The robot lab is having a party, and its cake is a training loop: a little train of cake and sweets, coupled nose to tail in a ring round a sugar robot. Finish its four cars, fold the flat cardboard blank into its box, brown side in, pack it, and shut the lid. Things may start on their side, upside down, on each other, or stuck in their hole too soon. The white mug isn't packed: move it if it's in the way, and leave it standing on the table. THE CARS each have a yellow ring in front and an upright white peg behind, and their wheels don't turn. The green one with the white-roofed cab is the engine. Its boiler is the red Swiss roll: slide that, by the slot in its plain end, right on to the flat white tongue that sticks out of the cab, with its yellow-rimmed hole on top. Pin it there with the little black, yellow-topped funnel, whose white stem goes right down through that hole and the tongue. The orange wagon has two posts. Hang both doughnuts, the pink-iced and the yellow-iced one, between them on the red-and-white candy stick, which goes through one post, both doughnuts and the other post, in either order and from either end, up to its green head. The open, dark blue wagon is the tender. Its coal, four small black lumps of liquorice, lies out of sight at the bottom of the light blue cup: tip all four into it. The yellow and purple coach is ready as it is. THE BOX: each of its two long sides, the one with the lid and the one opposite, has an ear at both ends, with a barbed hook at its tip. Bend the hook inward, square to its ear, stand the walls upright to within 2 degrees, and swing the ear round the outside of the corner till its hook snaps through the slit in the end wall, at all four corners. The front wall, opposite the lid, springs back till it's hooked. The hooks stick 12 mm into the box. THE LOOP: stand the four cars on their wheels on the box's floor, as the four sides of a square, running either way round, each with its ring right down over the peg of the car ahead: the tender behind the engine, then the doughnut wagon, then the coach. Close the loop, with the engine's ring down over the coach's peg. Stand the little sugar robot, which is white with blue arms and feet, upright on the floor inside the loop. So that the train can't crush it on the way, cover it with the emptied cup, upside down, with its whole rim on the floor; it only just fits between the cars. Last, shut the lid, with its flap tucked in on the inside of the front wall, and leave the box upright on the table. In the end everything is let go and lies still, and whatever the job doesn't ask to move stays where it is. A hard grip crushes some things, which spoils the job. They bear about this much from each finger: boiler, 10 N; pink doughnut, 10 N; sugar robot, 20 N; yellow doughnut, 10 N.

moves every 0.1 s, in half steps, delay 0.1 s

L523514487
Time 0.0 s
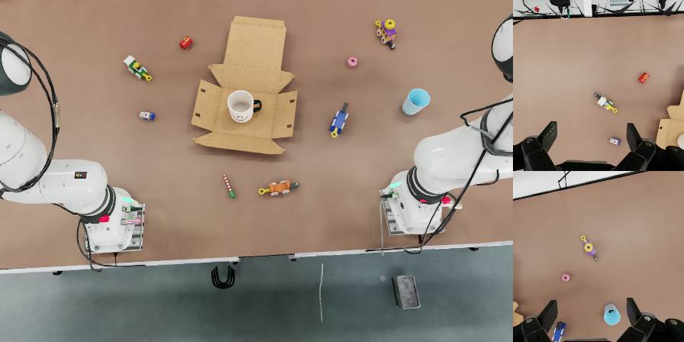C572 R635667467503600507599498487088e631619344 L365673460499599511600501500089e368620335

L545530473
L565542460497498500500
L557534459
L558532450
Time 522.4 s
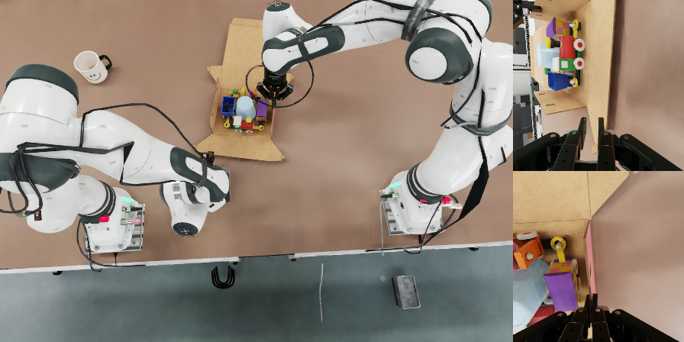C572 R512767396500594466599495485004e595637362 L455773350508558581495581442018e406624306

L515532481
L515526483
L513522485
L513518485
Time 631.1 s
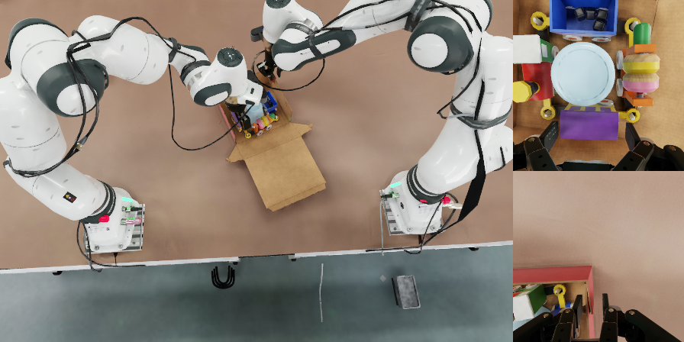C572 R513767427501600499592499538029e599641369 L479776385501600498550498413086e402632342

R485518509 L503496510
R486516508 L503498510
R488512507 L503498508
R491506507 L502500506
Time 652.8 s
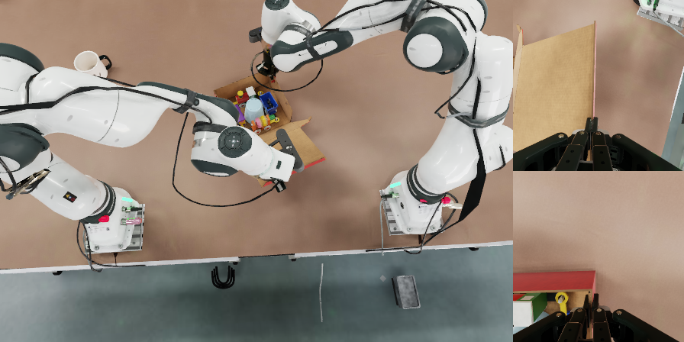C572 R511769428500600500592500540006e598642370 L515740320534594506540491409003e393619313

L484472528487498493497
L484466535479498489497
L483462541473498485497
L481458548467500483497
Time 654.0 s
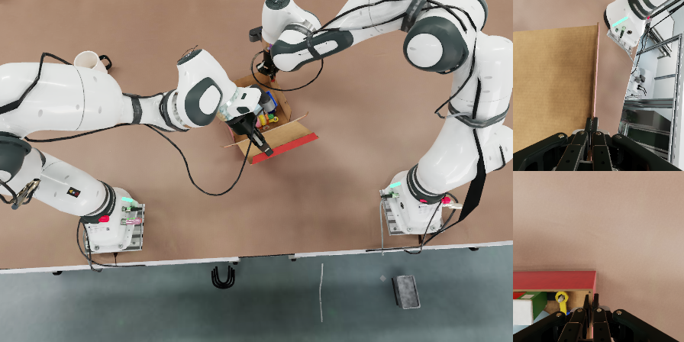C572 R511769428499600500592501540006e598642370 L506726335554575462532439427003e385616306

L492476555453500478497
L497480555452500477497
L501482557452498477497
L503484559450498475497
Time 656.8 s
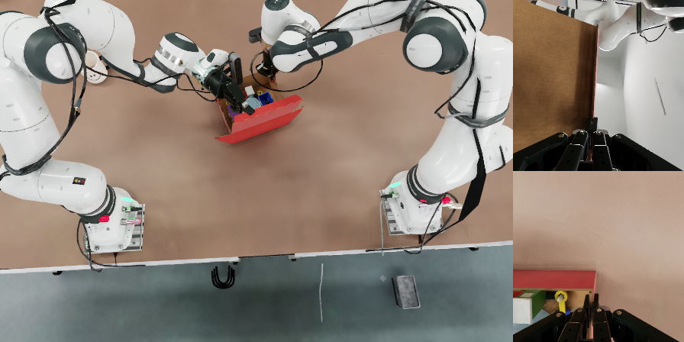C572 R511769428500600500592501540006e598643370 L494716361568489428496401511003e385637357

L510508525
L510508525
L510508525
L510508525
L510508523
L510508520
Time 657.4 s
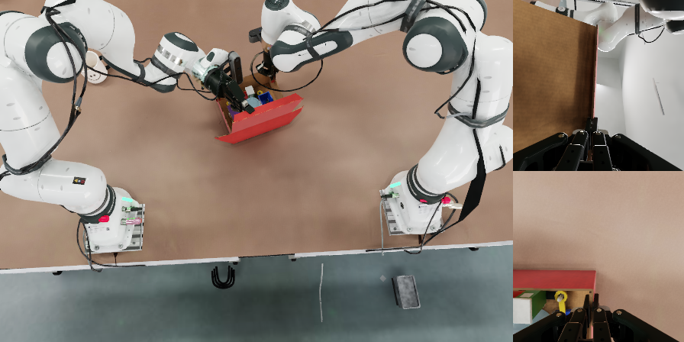C572 R511769428500600500592500540006e598643370 L494716362568488428496401512003e385637358

L510508520
L510508520
L510508520
L509508518
L509508518
L511508517
L511508517
L511508517
L511510517
L511510517
L509510515
L509510515
L509510515
L511510514
L511510514
L511510514
L511510514
L511510514
R497498500500498500518 L506510511
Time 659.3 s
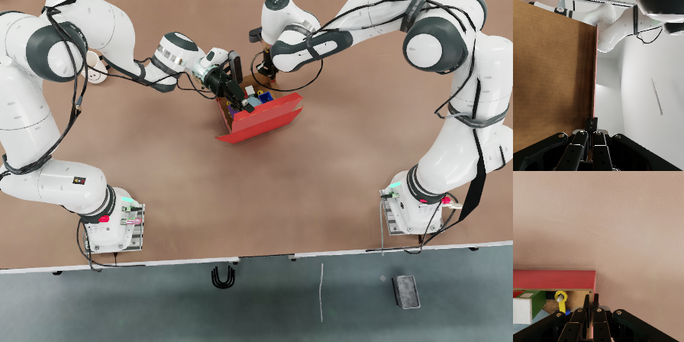C572 R511769428500600500592500540006e598643370 L493716363568487428495401513003e385638359

R497498500500498500518 L501508507
R500468497500500500518 L501508507
R502438496500502500507 L499508506
R503430498 L499508506
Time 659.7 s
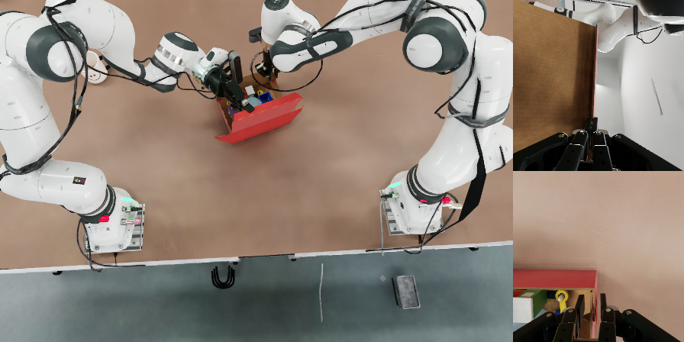C572 R511768428500600500592500540024e598642370 L493716363568487428495401513003e385638359

R511432489498510501500 L499508506
R520446480497516502500 L499508506
R529466472497522502500 L499508506
R535480467497526502500 L499508506
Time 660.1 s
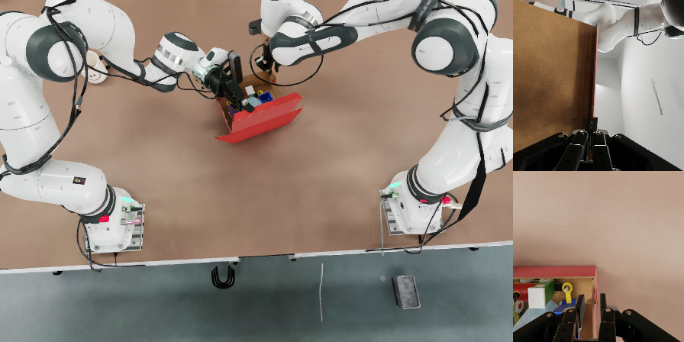C572 R512758427501600501593499537023e600637366 L493716363568487428495401513003e385638359

R544486458497534502500 L499508506
R548486455497540502500 L499508506
R552486450500546503500 L499508506
R555484447501550504500 L499508506
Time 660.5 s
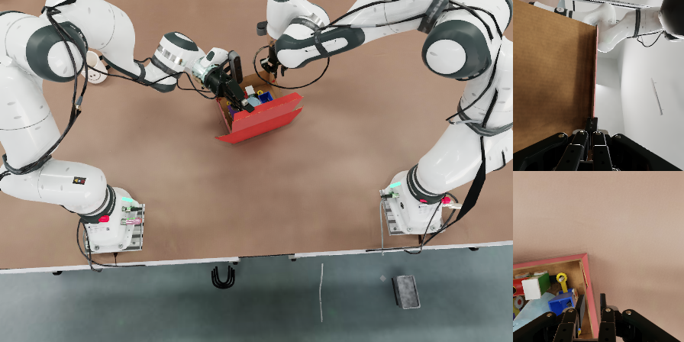C572 R517756421502600499598498521023e602632361 L493716363568487428495401513003e385638359

R561486442501554504500 L499508506
R566488441501556504500 L499508506
R571492442504558505500 L499508506
R570496443504556505500 L499508506
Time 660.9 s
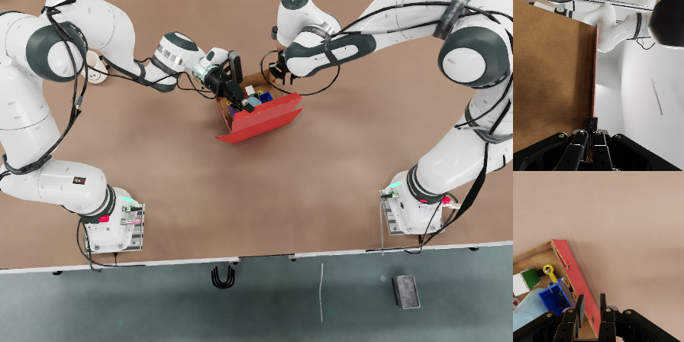C572 R525755412502600498600498496023e606627353 L493716363568487428495401513003e385638359

R552496460504542505500 L499508506
R547498466504538505500 L499508506
R538500473504534505500 L499508506
R533502474502534506500 L499508506
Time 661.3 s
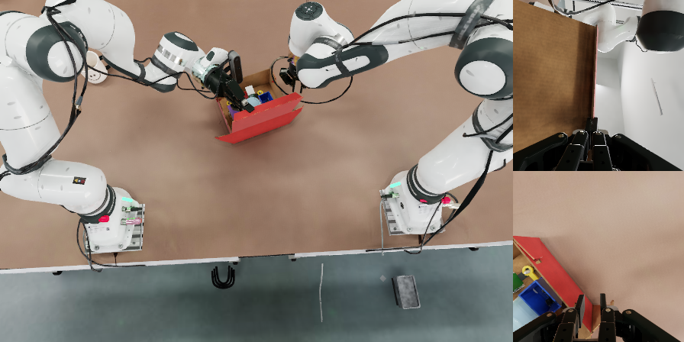C572 R533755405502600498597497476023e610622345 L493716363568487428495401513003e385638359

R524502482502526506500 L499508506
R520502487502522506500 L499508506
R515504491502518506500 L499508506
R512504493502518506500 L499508506
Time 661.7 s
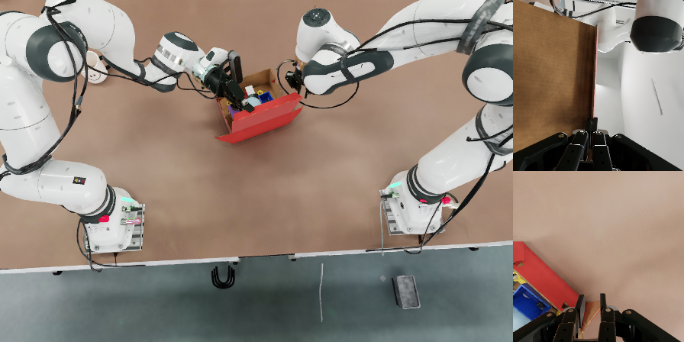C572 R538757401502600498593497463023e612620341 L493716363568487428495401513003e385638359

R512504493504516505500 L499510506
R509504493504516505500 L499510506
R509504493504516505500 L499510506
R508502494502514506500 L499510506
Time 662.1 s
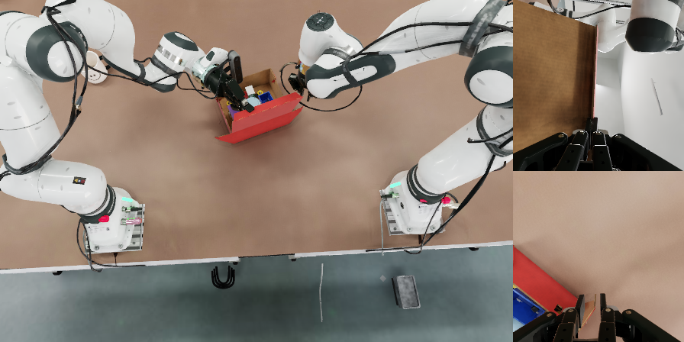C572 R540758399502600498590497457023e612620340 L493716363568487428495401513003e385638359

R503500498502510506500 L499510506
R500496500502508506500 L499510506
R498494504502506506500 L499510506
R496494505502506506500 L499510506
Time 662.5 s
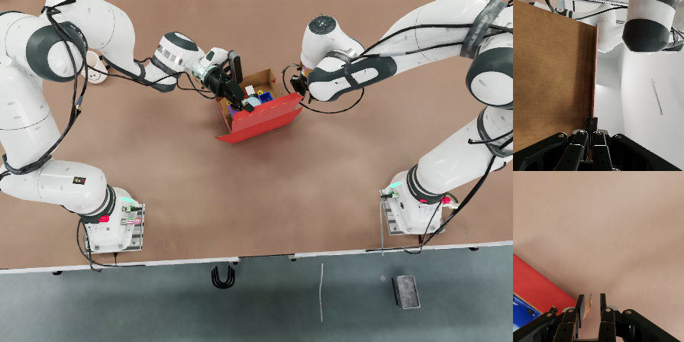C572 R541759398502600498589497454023e612620339 L493716363568487428495401513003e385638359

R495494506504504505500 L499510506
R495494506504504505500 L499510506
R498494504 L499510506
R500496503 L499510506
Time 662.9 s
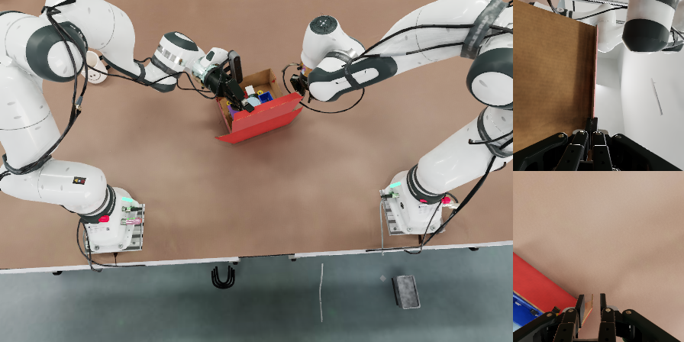C572 R541759398501600499588499453023e613620339 L493716363568487428495401513003e385638359

L499510506
L499510506
L499510506
L501510504
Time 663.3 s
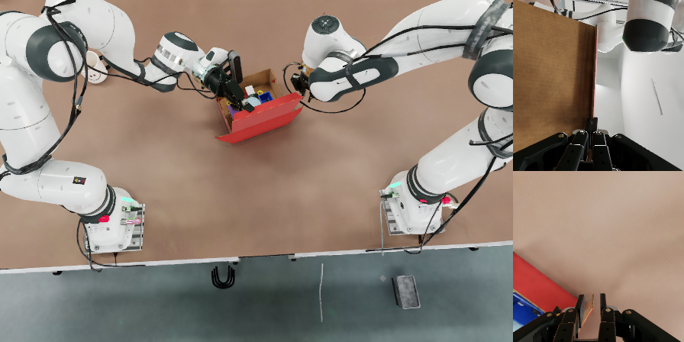C572 R541758399500600500588500452023e613619338 L493716363568487428495401513003e385638359

L501510504
R495518496496500498495 L501510504
R492530493493502498495 L501510504
R489540493490502497495 L501510504
R488546494490502497500 L501510504
R485548497493500498500 L501510504
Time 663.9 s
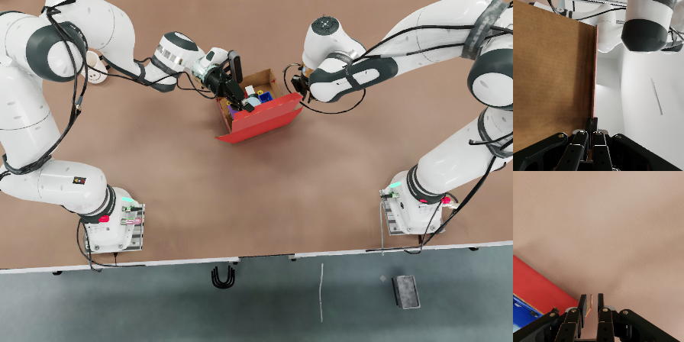C572 R542760398500600499587499451018e613620339 L493716363568487428495401513003e385638359

R484544502 L501510504
R484536505 L501510504
R485534507 L501510504
R486534508 L501510504
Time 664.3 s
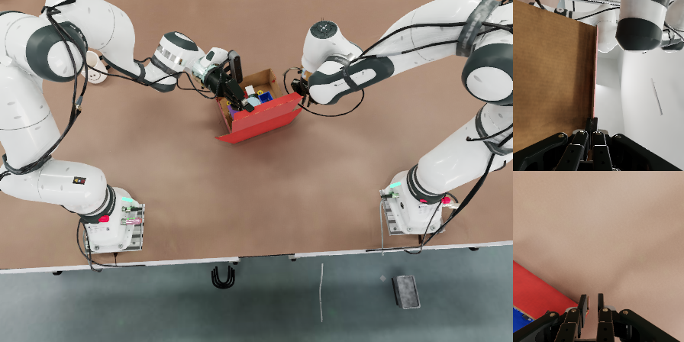C572 R541764396500600497587498450018e611621342 L493716363568487428495401513003e385638359

R486534508 L501510504
R486534508 L501510504
R487530510 L501510504
R487526510 L501510504
